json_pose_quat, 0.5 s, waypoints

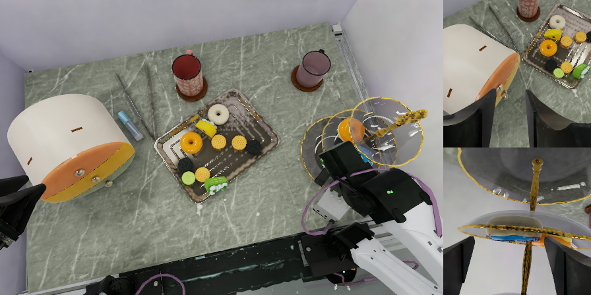R 189 -359 150, 21 -42 -88, 76 63 -13, 81. L 251 294 375, 76 -49 -42, -54 -84 0, 34. Camera 148 3 761, 25 -5 -97, -20 -98 0
{"right": {"position": [0.189, -0.359, 0.150], "rotation": [0.188, 0.398, 0.884, -0.156], "gripper": 0.081}, "left": {"position": [0.251, 0.294, 0.375], "rotation": [0.151, 0.809, -0.237, 0.517], "gripper": 0.034}}

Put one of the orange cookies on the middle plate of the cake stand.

{"right": {"position": [0.151, -0.317, 0.201], "rotation": [0.180, 0.417, 0.886, -0.097], "gripper": 0.082}, "left": {"rotation": [0.150, 0.809, -0.237, 0.517], "gripper": 0.035}}
